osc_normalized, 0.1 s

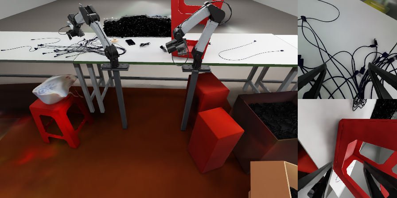R 129 -210 103, 81 -23 -54, 58 11 81, 71. L 408 773 84, 47 53 -70, 75 -66 0, 98. Camera -1057 -5 598, 76 4 -65, 5 -100 -1

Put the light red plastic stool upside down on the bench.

[-0.013, -0.005, 0.016, 0.065, -0.001, -0.079, -0.43, 0.000, 0.000, 0.000, 0.000, 0.000, 0.000, -1.00]
